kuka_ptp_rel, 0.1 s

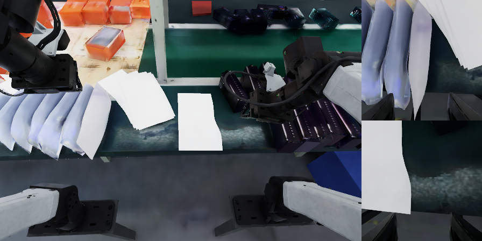R joints -3 63 49 -59 -16 4, 225 -224 126, 31 27 -91, -4 -96 -29, 50. L joints -7 65 74 -75 -4 -9, 239 244 233, 42 3 -91, 5 -100 0, 49. Camera -83 -3 549, 57 -4 -82, -4 -100 2

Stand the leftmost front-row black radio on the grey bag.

R: PTP_REL {A1 -2.97, A2 0.47, A3 0.91, A4 -0.62, A5 0.79, A6 -3.04}
R: GRIP(54.2)
L: GRIP(50.1)
